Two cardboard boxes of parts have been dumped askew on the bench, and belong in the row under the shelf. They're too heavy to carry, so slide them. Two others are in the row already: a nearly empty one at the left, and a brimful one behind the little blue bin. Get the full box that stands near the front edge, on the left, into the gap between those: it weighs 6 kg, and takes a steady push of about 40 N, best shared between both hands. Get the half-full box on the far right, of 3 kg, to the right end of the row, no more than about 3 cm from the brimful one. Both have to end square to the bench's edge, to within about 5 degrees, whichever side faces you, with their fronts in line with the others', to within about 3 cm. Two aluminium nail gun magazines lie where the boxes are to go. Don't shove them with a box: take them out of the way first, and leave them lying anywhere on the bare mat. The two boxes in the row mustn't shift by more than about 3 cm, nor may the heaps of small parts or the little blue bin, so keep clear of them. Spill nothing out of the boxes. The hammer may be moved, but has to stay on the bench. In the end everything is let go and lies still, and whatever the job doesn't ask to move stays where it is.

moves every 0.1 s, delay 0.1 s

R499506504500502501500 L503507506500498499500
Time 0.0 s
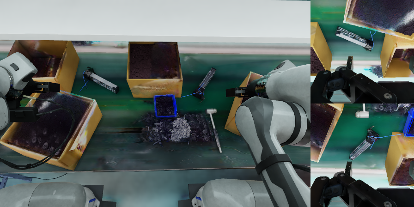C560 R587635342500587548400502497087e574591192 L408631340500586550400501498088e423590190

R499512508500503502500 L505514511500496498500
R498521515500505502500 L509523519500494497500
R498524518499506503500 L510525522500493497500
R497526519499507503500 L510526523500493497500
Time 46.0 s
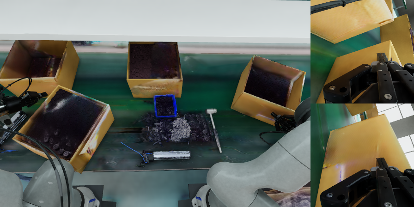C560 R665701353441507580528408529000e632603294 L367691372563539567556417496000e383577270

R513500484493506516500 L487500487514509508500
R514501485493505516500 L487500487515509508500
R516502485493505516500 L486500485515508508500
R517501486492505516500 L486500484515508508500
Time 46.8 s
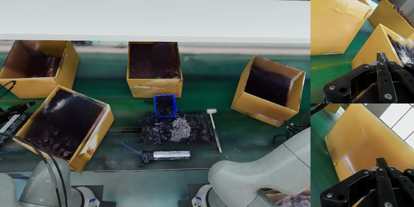C560 R680702344454505589570441539000e637606288 L356691358570526566568447449000e371583265

R519501493494505516500e508505490 L485500479515508508500
R520502495494505516500e507505490 L486501478516508507500
R520503497494505516500 L485502476516508506500
R520502499493505516500 L486503476516508507500e486513496
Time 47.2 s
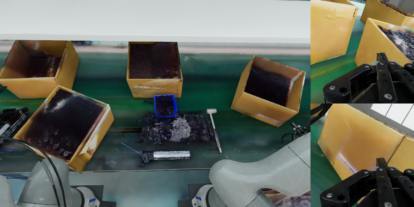C560 R689702342461505592585464538000e640608286 L350692349575519564566470432000e365588262

R519502503494505517500 L486502475516508507500e488512496
R519502503494505517500 L488501475515508507500
R519503504495505516500 L488503474516508506500
R518502505495506516500 L488503472516508506500
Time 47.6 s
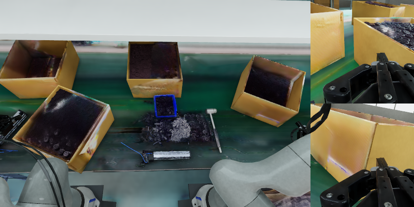C560 R697703344468506595594489533000e641609285 L345693338579514559560496420000e360594259

R517501508495506517500 L490503472516508506500
R516502509495506517500 L491502473516508506500
R516501512495505517500 L493501473516508506500
R516502512495505517500 L493502472516508506500
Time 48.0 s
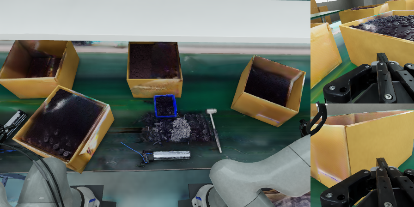C560 R705703348476508597596516523000e641610286 L342694326584508553550522416000e355599254

R514502514496505516500 L496502473516508506500
R513502514497506516500 L498502474516508506500
R512502515497506517500 L500502476516509505500
R512501516497506517500 L501501476516509505500
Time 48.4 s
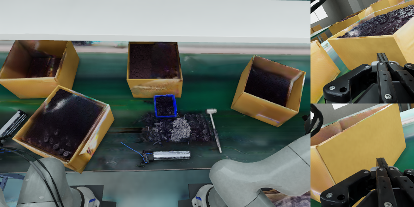C560 R711704355483509598590541512000e641610287 L342695315589505544537547420000e352604250

R511500517497506517500 L503501478516509505500
R509500517497506517500 L505501479516509505500
R507499517498505517500 L507501481516509505500
R507499517498505517500e499497499 L508502483516509505500
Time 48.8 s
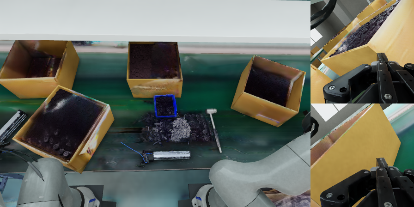C560 R715704362490510599577563501000e639610289 L345695307594503533523568430000e350607248

R506500517498506517500e499497499 L510501485516509505500e500500501
R506499517499506517500 L511500486516510505500e501498502
R503498516500506517500 L512500489516510505500
R502500516500506517500 L512500491516510504500
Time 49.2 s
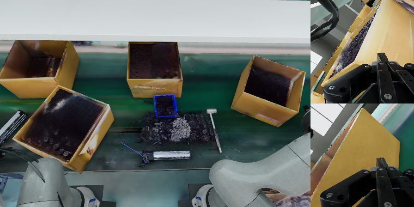C560 R717703370496511599558581493000e638609290 L349696302598504521508585447000e350608248

R501498515500506517500 L512500492515510504500
R501497514500505517500 L512500493515510504500
R499498513500505517500 L512500496516510503500
R499498512501505516500 L511500497515509503500
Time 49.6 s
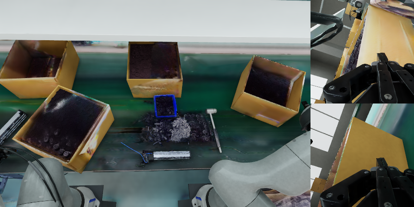C560 R718703376502512599534593488000e637607291 L355696300600505507497595469000e350607249

R498499507501503510500 L506501498509506502500
R498499505501502508500 L505500499507505502500
R498498504501503510500 L505500499509506501500
R497498506501503511500 L507500500510507502500
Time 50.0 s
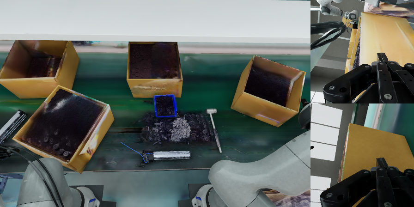C560 R717702379506512599517598487000e635606292 L358696300600507499493598484000e351606250

R497498504500501506500 L503501501505504501500e501498505
R497499503500502507500 L503501500506505501500e501499506
R496498504501503511500 L503500501510507501500
R495497505501503511500 L504500502510508501500
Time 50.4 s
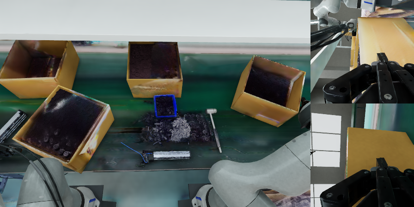C560 R716701381508513599503599487000e634605292 L360696301599509492491600497000e351606251

R497498502501501505500 L502500501505504501500
L499501498
L498500498
hold
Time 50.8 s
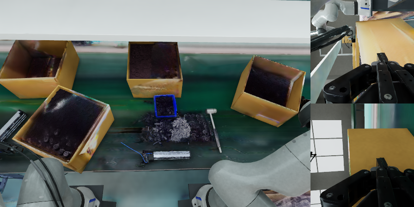C560 R716701382509513599498599487000e634604292 L360696301599510489490600502000e351606252

hold
hold
hold
hold
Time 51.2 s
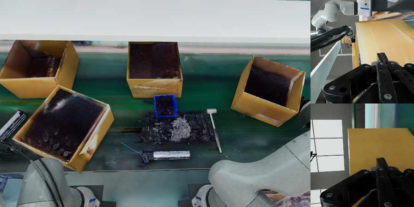C560 R716701382509512599498599488000e634604292 L360696301599510489490599501000e351606252

hold
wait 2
R496500502
R492500504
R489501507
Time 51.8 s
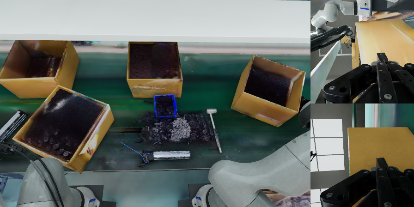C560 R714701383508512599499599488000e633604292 L360696301599510489490599501000e351606252

R490500508
R491501511
R488501514
R486500516
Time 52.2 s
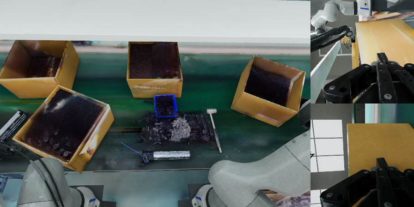C560 R713701384510512599499599488000e633603293 L360696301599510489490599501000e351606252

R483499518
R481498518500496501500
R478497518500496501500
R474495521501495501500e493495505
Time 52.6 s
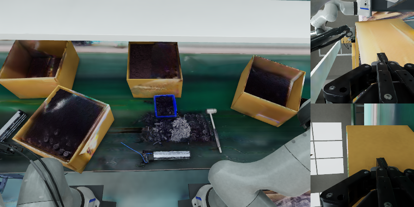C560 R712701384511513599498599487000e632602293 L360696301599510489490599501000e351606252

R474495523500495500500
R475497522501495500500
R500500500500500500500
R500500500
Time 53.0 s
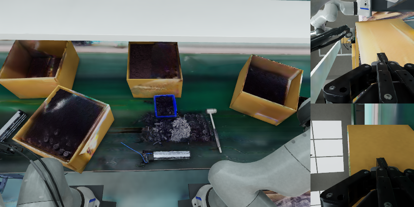C560 R710701386510513599499599487000e632602293 L360696301599510489490599501000e351606252

R503501497
R503501497
R503500498
hold
hold
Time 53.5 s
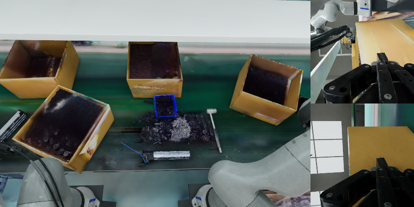C560 R711701386510513599498599488000e632602293 L360696301599510489490599501000e351606252

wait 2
R497502502500497500500
R495502505501495500500
R493501509501497500500
R490501511
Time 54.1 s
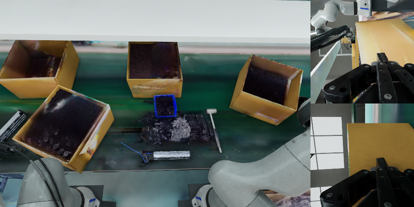C560 R710701387507512599499599488000e632603293 L360696301599510489490599501000e351606252

R487499513
R485498513500498500500
R482497514500496500500
R479496515501496500500
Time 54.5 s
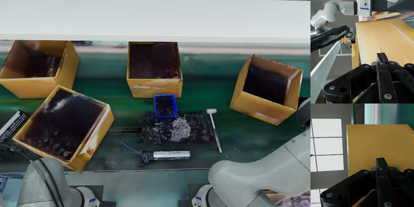C560 R711701387509513599499599487000e632603293 L360696301599510489490599501000e351606252

R477496516501496500500
R474495515501495500500e494494502
R472495516501495500500
R474496517501495501500
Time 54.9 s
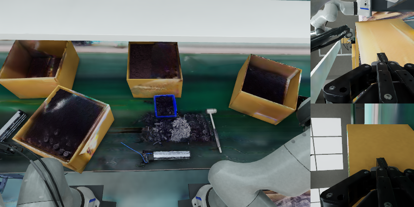C560 R709701388508513599499599487000e631602293 L360696301599510489490599501000e351606252

R470495521501495500500e492494504
R470495521501495500500
R465494527502494500500e491494506
R468496525500495500500
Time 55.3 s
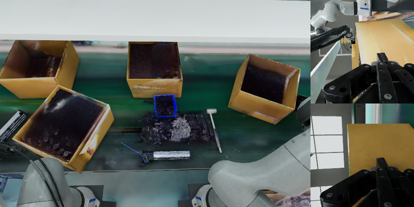C560 R706701391506513599499599487000e631602294 L360696301599510489490599501000e351606252

R473496520501495500500e493495505
R467493525502494500500e492494505
R472497524500496500500
R470495523501495500500e492494505
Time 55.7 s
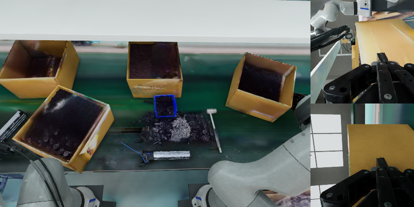C560 R704700392505512599499599488000e630602295 L360696301599510489490599501000e351606252

R470496524500496500500
R465494527501494500500e490494507
R466496528500495500500e489494508
R466496528500495500500
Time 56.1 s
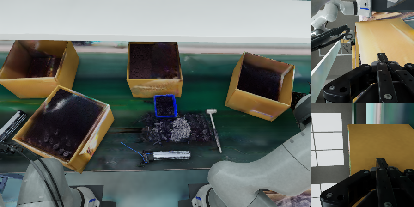C560 R704701393505514599499599486000e630602295 L360696301599510489490599501000e351606252

R460492531502494500500e489493507
R465496527499496500500
R452492538501494500500e485490509
R500500500500500500500
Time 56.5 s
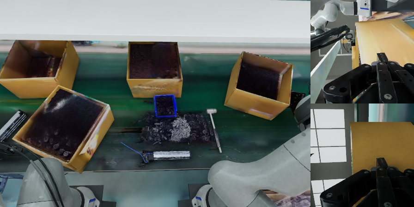C560 R702700394503511599499599489000e631602295 L360696301599510489490599501000e351606252

R500500500500500500500
R497500506
R501499502
R501498498
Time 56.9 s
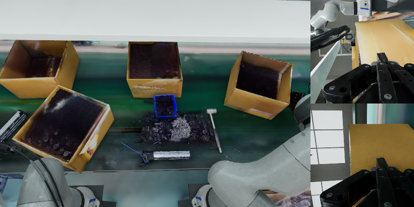C560 R702700395502511599499599489000e630602295 L360696301599510489490599501000e351606252

R501500498
hold
hold
R498501506500498500500
R497503513499497500500
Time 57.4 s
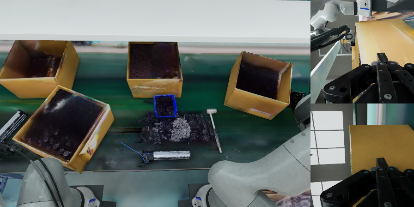C560 R702700395502511599499599489000e630602295 L360696301599510489490599501000e351606252

R494503516
R490502515
R486500513
R484499515500498500500
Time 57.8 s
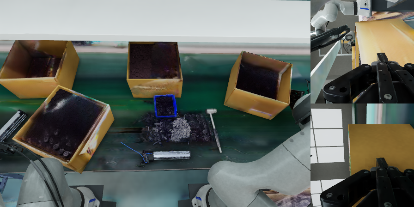C560 R702701398502512599499599488000e630603296 L360696301599510489490599501000e351606252

R481498515500496500500
R479497514500496500500
R477497513500495500500
R476497512501495500500
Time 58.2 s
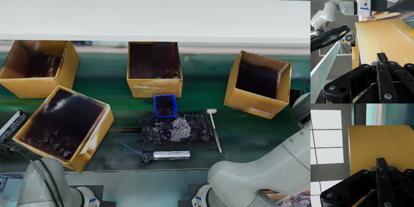C560 R701700399502513599500599487000e630603297 L360696301599510489490599501000e351606252

R474497514501495500500e495496503
R472496515501495500500
R470495520501495501500e493495504
R470496521500495501500
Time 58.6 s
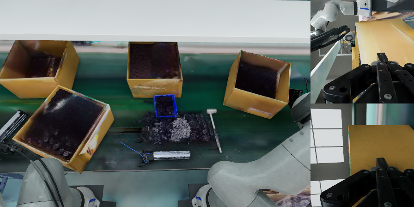C560 R701701399502513599500599487000e629603297 L360696301599510489490599501000e351606252

R467494526501494501500e492496506
R469497525500495500500
R471496523501495500500e493497506
R470497524500495500500
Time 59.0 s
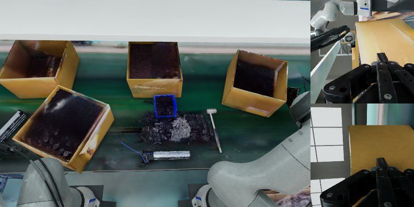C560 R697700402501512599500599488000e629603297 L360696301599510489490599501000e351606252

R469497525500495501500e492497507
R469497525500495501500
R457493535501493501500e489495509
R467498531498496500500
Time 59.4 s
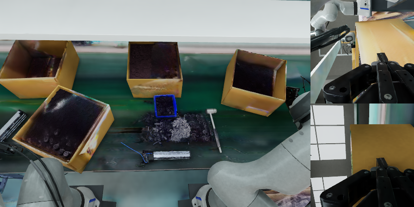C560 R693699407499512599500599488000e628603298 L360696301599510489490599501000e351606252

R476499517500495500500
R484499507501496500500
R481498511501496500500
R481498512501496500500
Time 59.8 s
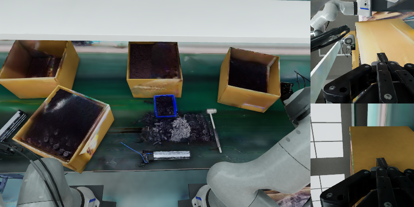C560 R690699409497513599500599487000e626602300 L360696301599510489490599501000e351606252

R478498513501496500500
R476498513501496500500
R473497513501496501500e495496502
R472497514501495501500
R469496515501495501500e493494502
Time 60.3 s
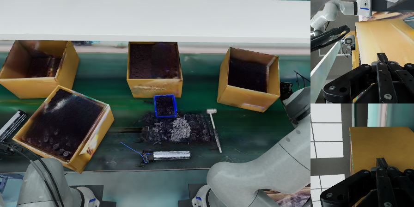C560 R690700409497512599501599488000e626602300 L360696301599510489490599501000e351606252

R465494518501494501500e492493503
R467496519499495500500
R459493526500493500500e489494506
R466497524498496500500
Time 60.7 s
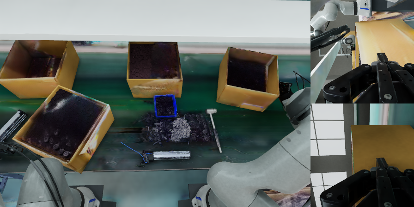C560 R685698412495513599501599487000e626602300 L360696301599510489490599501000e351606252

R475499516501496501500
R477499514502496501500e498501503
R476499516501496500500
R473499515500495500500
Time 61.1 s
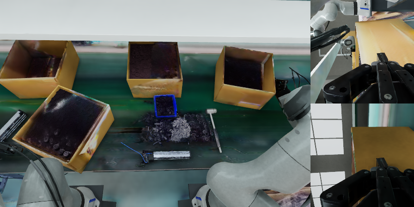C560 R683698414495512599501599488000e624601301 L360696301599510489490599501000e351606252

R470498516501495501500e493498505
R469498517500495500500
R462495521501493501500e491496506
R466498520500495500500
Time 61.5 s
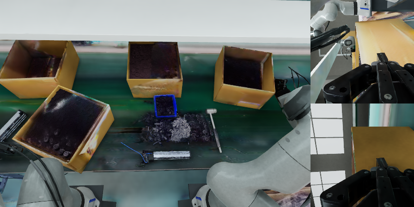C560 R681698416494513599501599487000e624601301 L360696301599510489490599501000e351606252

R467496516501494501500e492497505
R468497516500495501500
R463496519501494501500e491496506
R466498520499495500500
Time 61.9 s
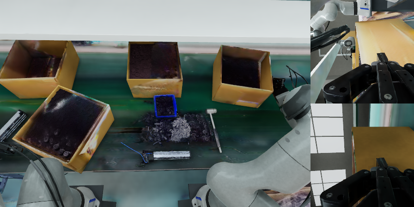C560 R681699416494512599501599488000e624601301 L360696301599510489490599501000e351606252

R458495526500493500500e489496508
R500500500500500500500
R500500500500500500500
R500502503
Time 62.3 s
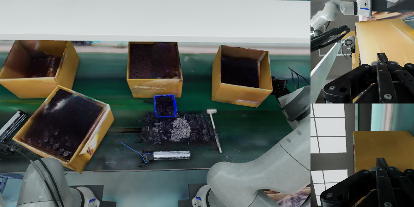C560 R680699416493511599500599489000e625602301 L360696301599510489490599501000e351606252

R508499496
R502499497
hold
hold
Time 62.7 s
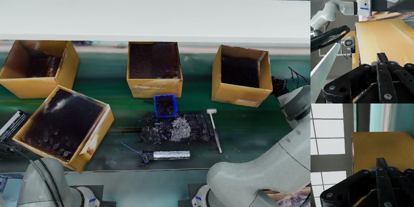C560 R682698415494511599500599489000e625602301 L360696301599510489490599501000e351606252

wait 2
R498503507499494500500
R496506515499488500500
R495507518500489500500
R493507514500494501500
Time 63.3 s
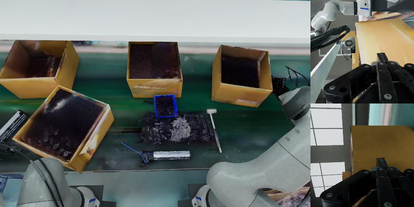C560 R681700420483512598502599489000e626605303 L360696301599510489490599501000e351606252

R488503511
R486500512
R484498513
R482497513500497500500
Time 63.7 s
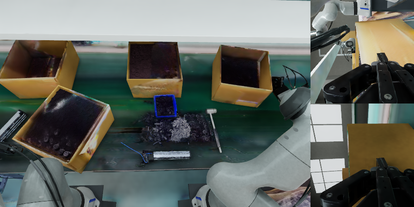C560 R680701421483512598501599488000e627608304 L360696301599510489490599501000e351606252

R479497512501496500500
R477496512501495500500
R474496514502495500500e495499504
R473496515501495500500
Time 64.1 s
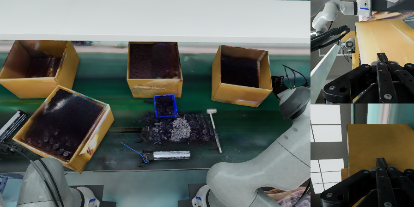C560 R679701422482513598502599487000e626608304 L360696301599510489490599501000e351606252

R473496511501495501500e495497503
R472495512501495501500
R473496510501495500500
R476497510501495500500
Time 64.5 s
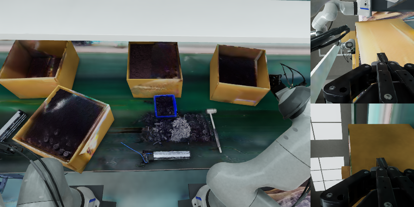C560 R676700424481513597503599487000e626607305 L360696301599510489490599501000e351606252

R476497511501495501500
R472496513501494501500e495499505
R472496514501494500500
R472498514501494501500
